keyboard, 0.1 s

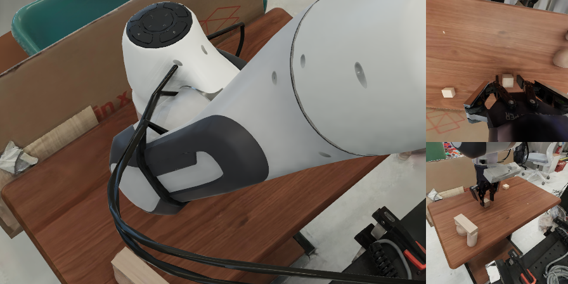R -50 793 375, 2 100 -1, -67 0 -74, 55. Camera 822, 0 88 48, 100 0 0

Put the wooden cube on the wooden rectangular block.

> x40
